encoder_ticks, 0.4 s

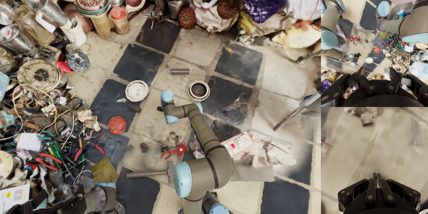R joints 97 -53 89 -127 -91 6, 652 -87 13, 0 0 -100, -3 100 0, 9. L joints 0 -107 32 -15 -62 -91, 258 225 724, 47 2 -88, -3 100 1, 87. Camera 320 -19 1151, 31 -3 -95, -7 -100 0
3157,1450,3056,608,1017,2120,9,2052,835,2411,1879,1343,1018,87

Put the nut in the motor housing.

3131,1413,3016,684,1017,2095,8,2052,835,2411,1879,1343,1018,87
